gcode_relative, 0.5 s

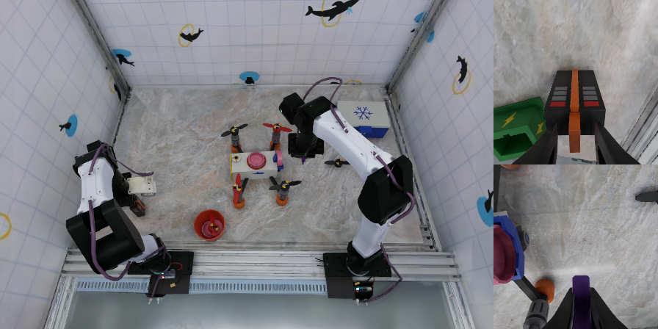R 303 -144 165, 12 -9 -99, -6 -99 8, 10. L 176 408 97, -1 2 -100, -96 -27 1, 27. Camera -172 14 950, 49 2 -87, 1 -100 -2

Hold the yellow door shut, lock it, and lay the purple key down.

T1 G91 G1 X-19.8 Y-40.9 Z-43.2 A-0.3 B8.4 C0.4 S0.0
T2 G91 G1 X-0.2 Y0.5 Z-0.4 A0.0 B0.0 C0.0 S27.5
